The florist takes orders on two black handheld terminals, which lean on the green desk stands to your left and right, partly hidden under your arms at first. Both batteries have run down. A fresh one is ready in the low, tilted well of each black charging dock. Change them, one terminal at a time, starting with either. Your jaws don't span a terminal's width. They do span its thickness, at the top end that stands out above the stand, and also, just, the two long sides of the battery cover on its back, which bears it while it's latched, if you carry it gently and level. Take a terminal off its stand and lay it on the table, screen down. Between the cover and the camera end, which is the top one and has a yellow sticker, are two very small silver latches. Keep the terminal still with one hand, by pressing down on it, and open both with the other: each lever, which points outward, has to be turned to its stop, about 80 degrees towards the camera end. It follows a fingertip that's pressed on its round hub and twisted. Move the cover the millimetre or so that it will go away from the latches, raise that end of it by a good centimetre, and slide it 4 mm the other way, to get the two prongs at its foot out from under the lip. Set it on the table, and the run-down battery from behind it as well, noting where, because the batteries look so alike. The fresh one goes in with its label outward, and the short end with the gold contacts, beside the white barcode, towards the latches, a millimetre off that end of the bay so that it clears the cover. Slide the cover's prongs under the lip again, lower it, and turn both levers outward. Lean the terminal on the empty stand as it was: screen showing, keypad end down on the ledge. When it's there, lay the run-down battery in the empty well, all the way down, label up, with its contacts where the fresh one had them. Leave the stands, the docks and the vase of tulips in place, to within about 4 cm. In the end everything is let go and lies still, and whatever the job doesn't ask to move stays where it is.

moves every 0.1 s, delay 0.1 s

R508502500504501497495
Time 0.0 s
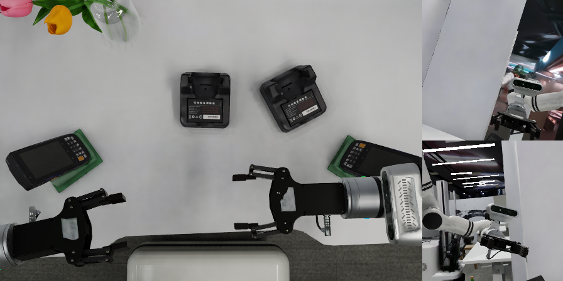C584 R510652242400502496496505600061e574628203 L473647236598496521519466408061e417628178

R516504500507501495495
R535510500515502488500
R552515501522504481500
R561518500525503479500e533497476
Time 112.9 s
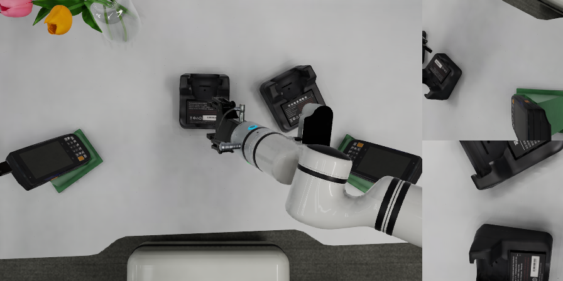C584 R502697278464587533499535406054e575600231 L417672250546582535435558451060e381582173

R502500501 L498501499
L502500500
R502500501
R501500501
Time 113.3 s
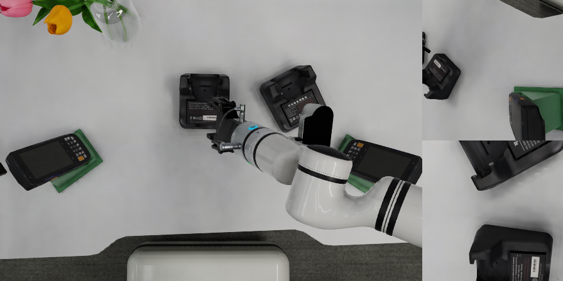C584 R502697278464587533499535406054e575600231 L415673249547581535435559451060e382583173

R501499501
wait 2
L502504501
L503508502
L507517503
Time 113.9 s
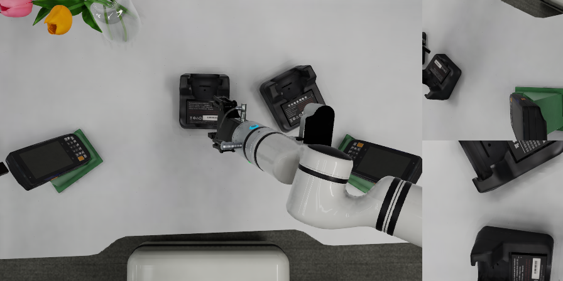C584 R502697278464587534499535407054e575600231 L416673250548581535435559451060e382584173

L509523505501501500500
L511522506
L510519506
L510516506
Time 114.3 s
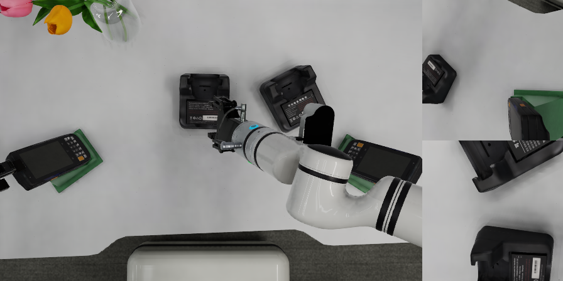C584 R502697278464587534499535407054e575600231 L420682252548581535435559452060e384590176

L509515506
L507510505
L504507503
L501504502500499500460
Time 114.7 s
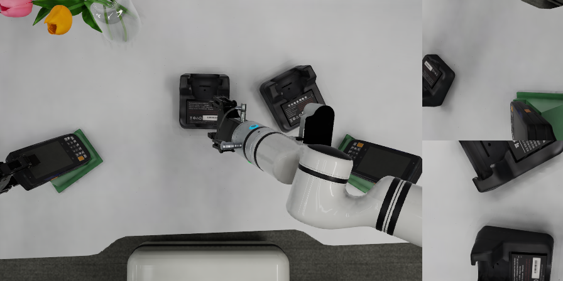C584 R502697278464587534499535407054e575600231 L423687254548580535435559453060e385594178

L500502501500500500460
L500500500500500500460
L501500500500500499469
L500500500500500499469
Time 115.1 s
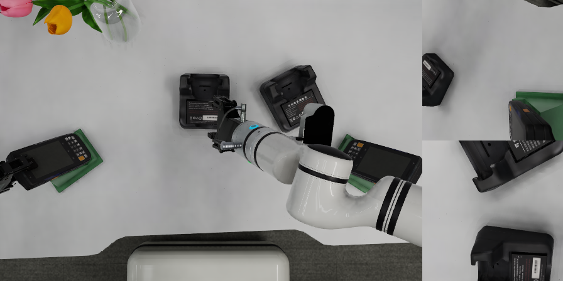C584 R502697278464587534499535407054e575600231 L423688254548580535435559453032e386595179

L500499500500500500469
hold
hold
hold
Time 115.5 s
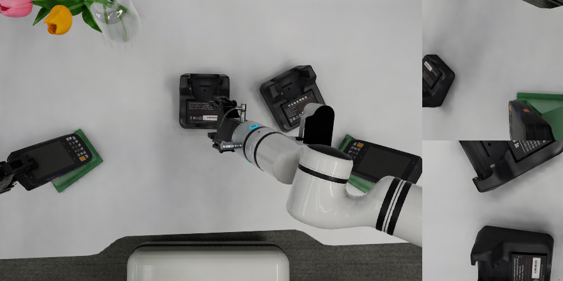C584 R502697278464587534499535407054e575600231 L423688254548580535435560453032e386595179

hold
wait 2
R500499497497506503507 L499497499
R501498495494511505507 L498495499
R504498489488522508500 L496490497
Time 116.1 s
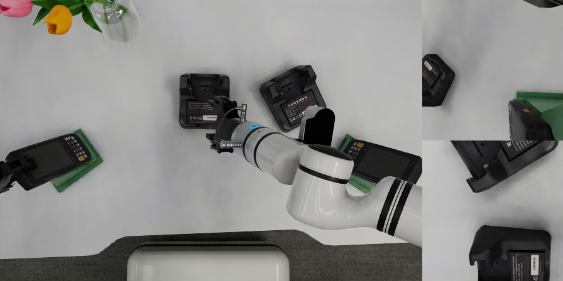C584 R502696278464587533492532406058e576600231 L423687254548580535435560453032e385594178

R505496485483531512500 L495485495
R504496481481534513500 L497481496499498499490
R506497481480537513500 L499478497498497498490
R505496480479537513500 L511483497491491493490
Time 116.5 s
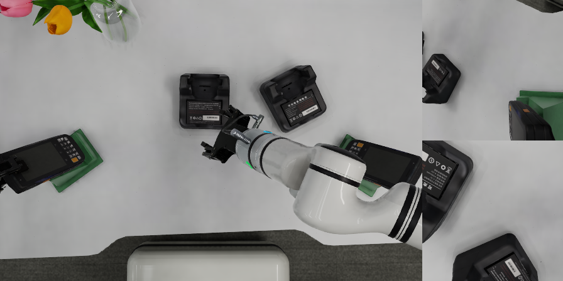C584 R503693272463589528445503417060e580604228 L422680253549580535437560451032e384590177

R504496479479536512500 L520490496485485489490
R503496479479536511500e506518483 L532498494481481484490
R503496478479537511500e504520481 L535503494477477482490
R503497476478539510500 L539506492474476481490
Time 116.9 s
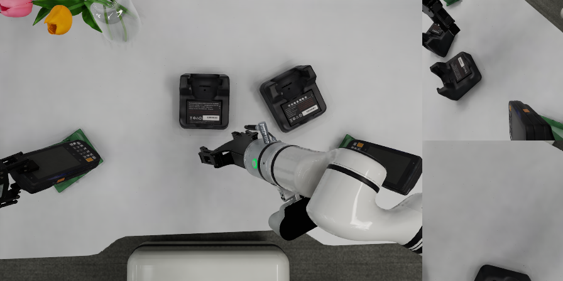C584 R506690265461590521411470464060e583609222 L431677251556577530465555424032e383588179

R503496477477540510500 L539505493474477481490
R502495478477538509500 L539505493473478483490
R503495478477537508500 L539505493471478483490
R502495479478537507500 L539504494471479484490e511518513
